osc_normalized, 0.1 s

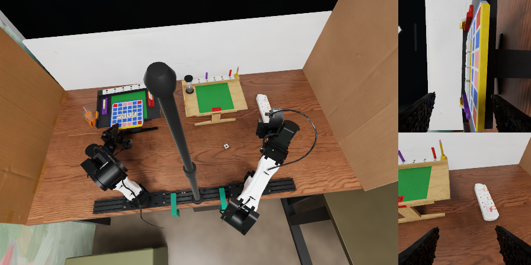R 246 -342 249, 90 -10 -42, -11 -99 1, 62. L 329 351 171, 95 -32 -5, -5 1 -100, 59. Camera -194 -10 1011, 48 -3 -88, -10 -99 -2

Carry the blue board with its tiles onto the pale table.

[0.000, 0.000, 0.000, 0.000, 0.000, 0.000, -0.31, 0.030, -0.012, -0.004, 0.007, -0.006, 0.005, -0.26]
